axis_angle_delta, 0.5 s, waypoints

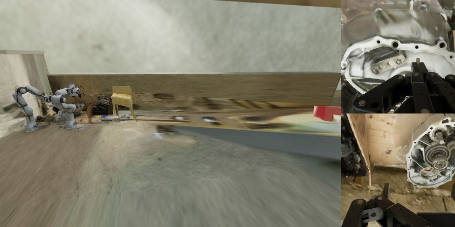R 352 -363 418, 51 -1 -86, 1 100 -1, 88. L 284 20 170, -3 1 -100, -2 100 1, 5. Camera -2819 -1555 1229, 92 -17 -36, -19 -98 0

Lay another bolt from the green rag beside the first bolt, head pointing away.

right position: 0.0 0.0 0.0
left position: -11.1 -9.6 -3.8; rotation: -0.77 0.14 -0.62 3.5; gripper: 0.0
